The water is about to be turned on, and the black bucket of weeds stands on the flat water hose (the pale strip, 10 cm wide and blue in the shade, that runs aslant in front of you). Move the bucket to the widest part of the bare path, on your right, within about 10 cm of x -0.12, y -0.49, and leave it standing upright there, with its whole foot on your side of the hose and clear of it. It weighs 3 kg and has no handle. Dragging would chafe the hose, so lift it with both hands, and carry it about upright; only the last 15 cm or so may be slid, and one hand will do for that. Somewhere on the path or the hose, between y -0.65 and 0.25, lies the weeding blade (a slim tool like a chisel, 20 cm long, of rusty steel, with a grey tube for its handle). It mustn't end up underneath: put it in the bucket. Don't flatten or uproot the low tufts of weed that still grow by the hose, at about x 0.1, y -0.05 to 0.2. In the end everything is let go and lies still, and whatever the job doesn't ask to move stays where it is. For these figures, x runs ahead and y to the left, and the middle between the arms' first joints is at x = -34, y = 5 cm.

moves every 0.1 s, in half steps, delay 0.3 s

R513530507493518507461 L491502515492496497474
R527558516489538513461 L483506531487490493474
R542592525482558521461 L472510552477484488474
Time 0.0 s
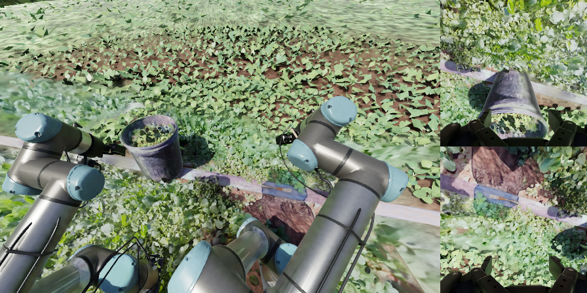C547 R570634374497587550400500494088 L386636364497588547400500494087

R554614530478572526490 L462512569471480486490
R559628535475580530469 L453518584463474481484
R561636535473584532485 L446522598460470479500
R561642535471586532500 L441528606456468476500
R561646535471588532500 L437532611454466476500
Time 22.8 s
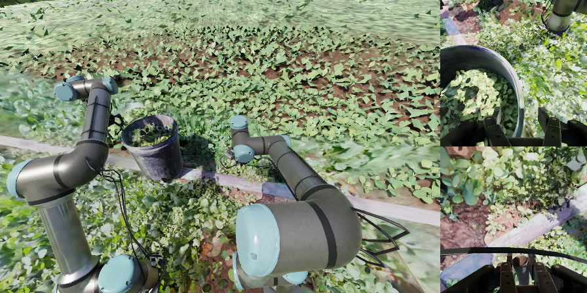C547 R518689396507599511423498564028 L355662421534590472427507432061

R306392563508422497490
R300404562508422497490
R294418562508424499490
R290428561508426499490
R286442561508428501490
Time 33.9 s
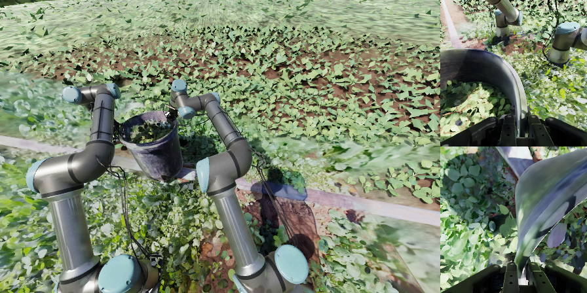C547 R418672471463588530423489437013 L362668414553570453431504427016

R498496498
hold
hold
hold
R519486491502502500490 L518490495
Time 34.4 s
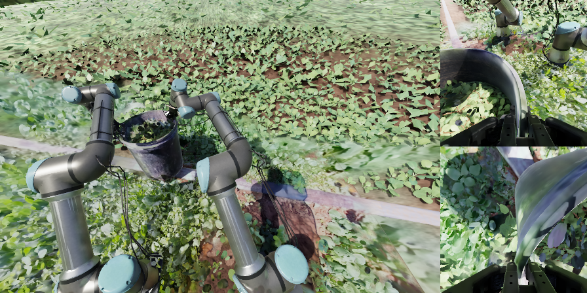C547 R418672471463588530423489437013 L362667415553571453431504427016

R539474485 L537478491502502498490
R578454472504506498490 L570464482504504498490
R612440461504508498490 L598452476504506498490
R649436444504512498490 L629446468504510498490
R678436432504516498490 L652446462502514498490
R699448422502518498490 L668454457502518498490
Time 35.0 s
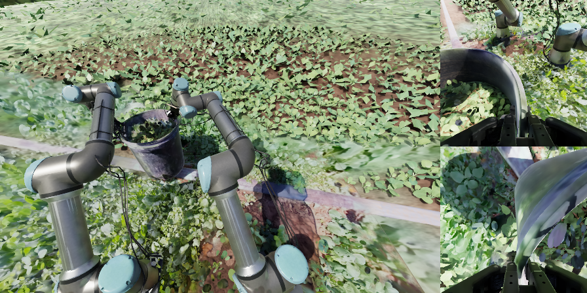C547 R424668469463587532422490438013 L367664413553571454431505428016

R712460415502520498490 L678464456500520498490
R720474411496520498490 L684474457500520498490
R722484412494520496490 L688482457500520500490
R724492412489518493490 L692490459500518500490
R724498414487518493490 L694494461500518500490
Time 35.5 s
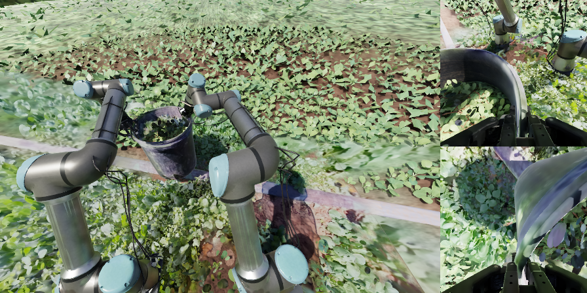C547 R452658459467587536417492445013 L391657408550571450425507434016

R724502416483516491490 L696496462500518500490
R724506416479516490490 L698498464500518500490
R724508416477516490490 L698500464500518500490
R724510416475516488490 L700500464498518500490
R724510416473516488490 L700502464498518500490
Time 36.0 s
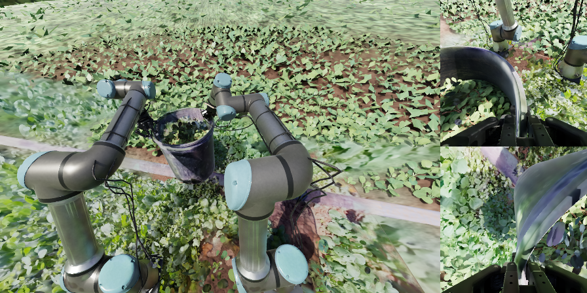C547 R487656446474590534412492453013 L420655402545571446419507442015

R721512418473516488490 L702504464498518500490
R721514418471514490490 L702506464500516500490
R720514415471514490490 L702506464500516500490
R720516415471514490490 L704508464500516500490
R720518415469514489490 L704510464500516500490
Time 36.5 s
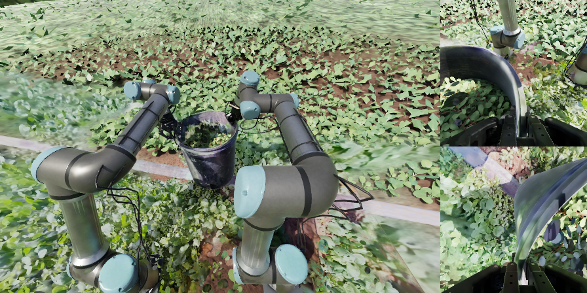C547 R521657434482595524408492462013 L450656397539571441414507450015

R718520415469514491490 L704514464500516500490
R718520415469514491490 L706516464500516500490
R718522415469512491490 L706518464500514500490
R717520417471512492490 L708518465500514500490
R716522413470512494490 L706520462500514500490
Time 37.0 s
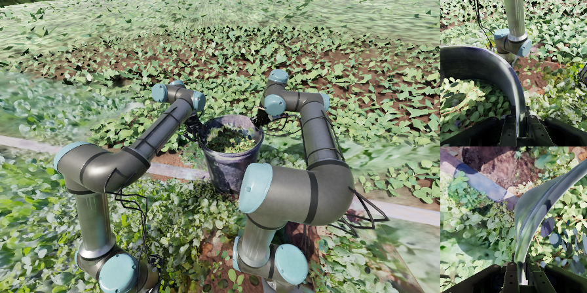C547 R554659422489599510405492470013 L480657391534571439410507457014

R714524411470514494490 L706520458500516500490
R711528401472514496490 L703522452498516500490
R707528394474516496490 L699524446498518500490
R702528380476518498490 L696524438498520498490
R697530369478520498490 L690524431500520500490
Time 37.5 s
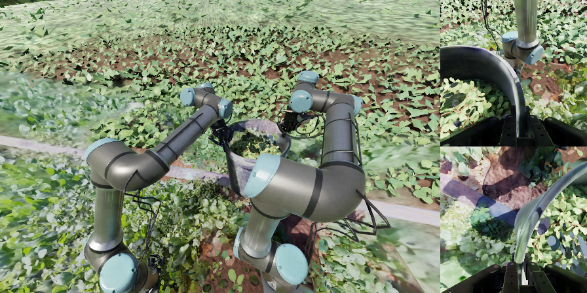C547 R587661410493600496403493477013 L511659386529571436407506465014

R687532351480522500490 L681524418500524500490
R678532338484524501490 L674524410500526500490
R665530319488526501490 L661524397500528500490
R652530304492528501490 L650524388498530500490
R639530291496530502490 L638524377498530500490
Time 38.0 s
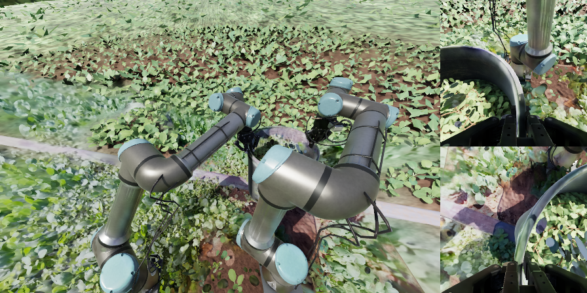C547 R617664391494599487401492488013 L539663376522571433403506475014

R628530282496532502490 L631524372498532500490
R615532272498534502490 L619526365498534500490
R601534267498534502490 L609528362500534500490
R576536279498532502490 L587530369500532500490
R555536294498530502490 L566530375500530500490
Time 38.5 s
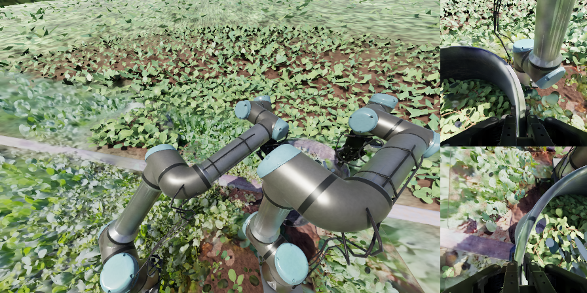C547 R640667361492599485400492504013 L560666358511571430401506490014

R532536326498524502490 L547532395500524500490
R518536355498520502490 L533532412500520500490
R509538394498516502490 L521534436498516500490
R502540424498510504490 L514534453500512500490
R498532452500506504490 L508526471500508500490
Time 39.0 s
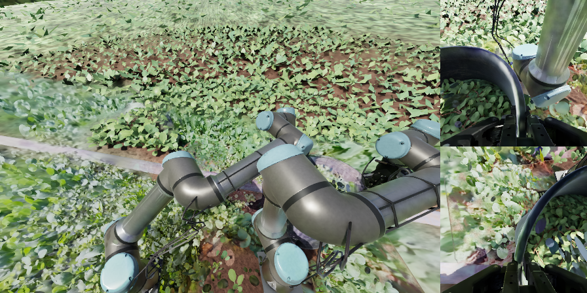C547 R650672330490599486402492519013 L571670340500571429400506506014

R496524472 L506518480
R497516486 L505510488
R496512494 L503506492
R496510498 L502504496
R496508498 L502502496
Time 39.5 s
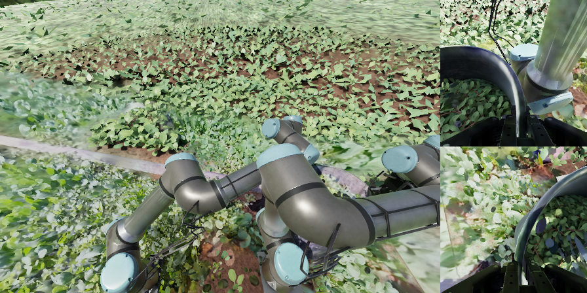C547 R651675321489598487403492523013 L572674335497571429401506510014

R496508500 L502502496
R496508500 L502500496
R496508500 L502500496
R496508500
R496508500
R496508500 L502500496
R496506500 L502500496
R496506500 L502500496
R496506500 L502500496
R496514500 L502508496
R496522500 L502516496
R496530500 L502524496
R496534500 L502526496
R496532500 L502526496
R496532500 L502524496
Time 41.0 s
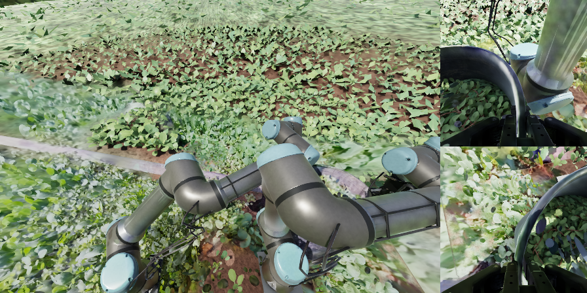C547 R651677321489598487403492523013 L572675335497571429401506511014

R496528500 L502520496
R496526500 L502516496
R496520500 L502512496
R496516500 L502508496
R496514500 L502504496
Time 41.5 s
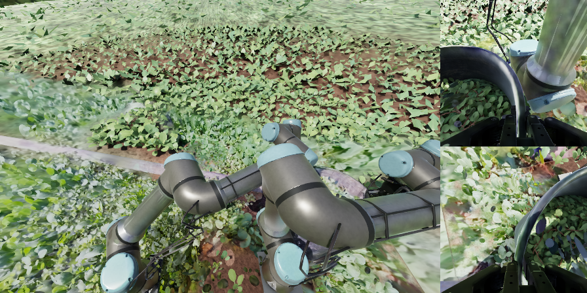C547 R651680321489599487403492523013 L572679335497571429401506511014

R496512500 L502502496
R496510500 L502502496
R496510500 L502502496
R496510500 L502502496
R496510500 L502502496
R496510500 L502502496
R496510500
R496510500
R496510500
R496510500
R496510500498502502540 L502500498500500500540
R496510500498502502540 L502500498500500500540
R496510500498502502540 L502500498500500500540
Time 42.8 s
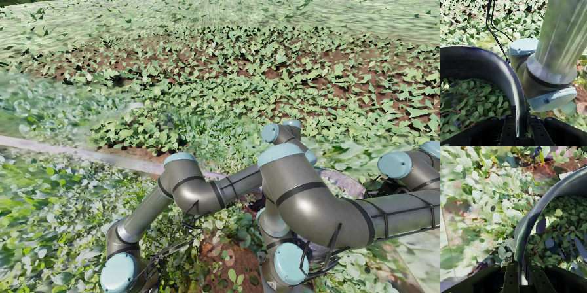C547 R651680321489599487403492523013 L572679335497571429401506511014

R496510500498500502540 L502500498500500500540
R498498502498500502540 L499486508502496500536
R500484506496500502524 L499470518502492500521
R503464510496498502509 L493446536506484502505
R507446515494498500500 L486426551510478503500
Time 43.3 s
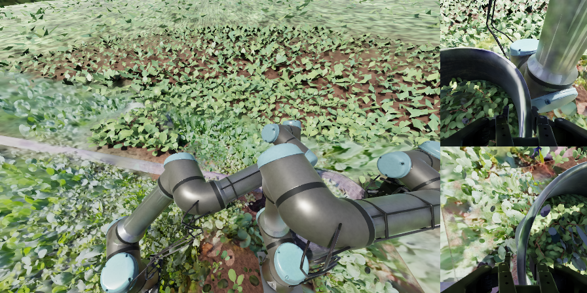C547 R651681321489598486403492524048 L573679334497571429401506510052

R508428521492498497500 L460416575515470507500
R510416523492498497500 L436412597523464510500
R512412525492498497500 L419426604525464510500
R512414525492496497500 L411440605527464512500
R510422521492496497500 L416460592523470512500
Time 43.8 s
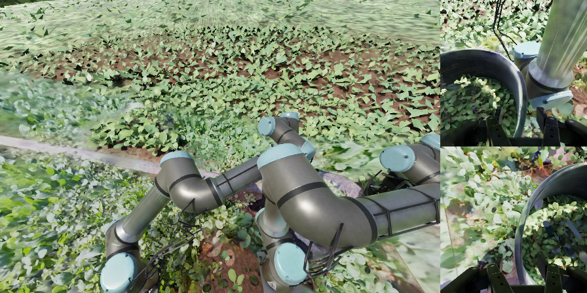C547 R652673323490598483403494523058 L570669341503574433400505500057

R509432519492498497500 L423472580521474510500
R507452513 L445484556515482507500
R505470508 L463492537510488505500
R504484504 L478498520506494502500
R502494502 L489502511
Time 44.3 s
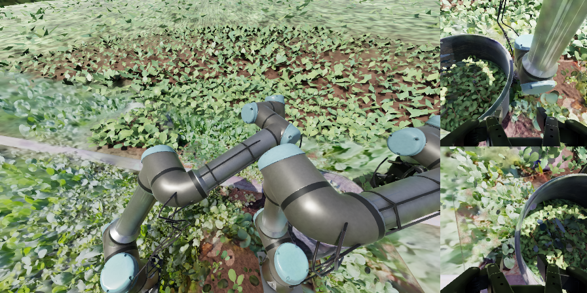C547 R653661326492598480402496522057 L558661355509582444401501484057

L494504505
L496504504
L498504502
L500504502
hold
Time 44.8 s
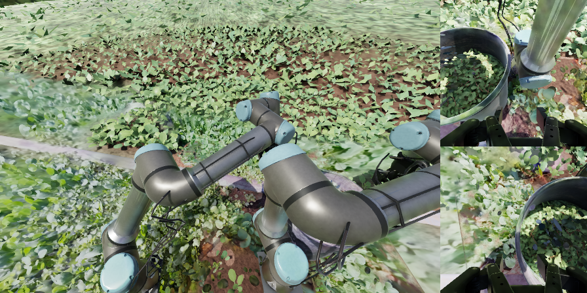C547 R653659327492597478402497522057 L556660357510584446402500482057

hold
hold
hold
hold
hold
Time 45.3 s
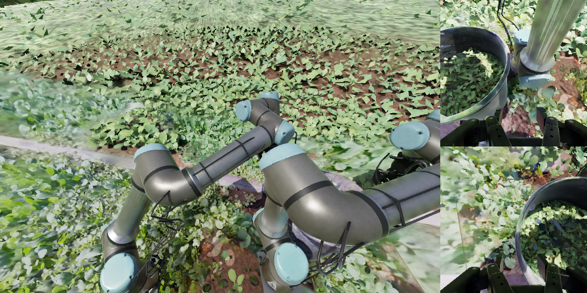C547 R653659327492597478402497522057 L556660358510584446402500482057

hold
hold
hold
hold
hold
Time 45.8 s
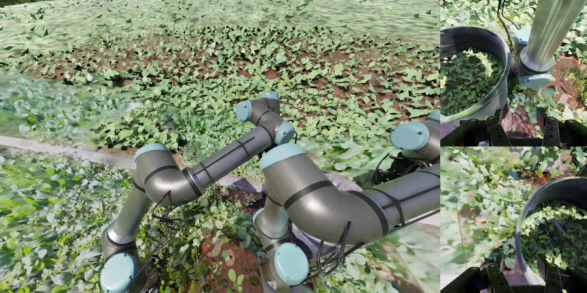C547 R653659327492597478402497522057 L556660358510584446402500482057

hold
hold
hold
hold
hold
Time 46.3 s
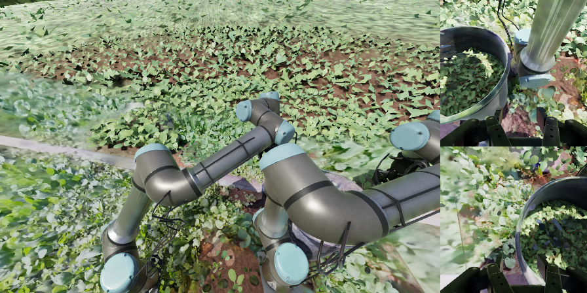C547 R653659327492597478402496522057 L556660358510584446402500482057

done
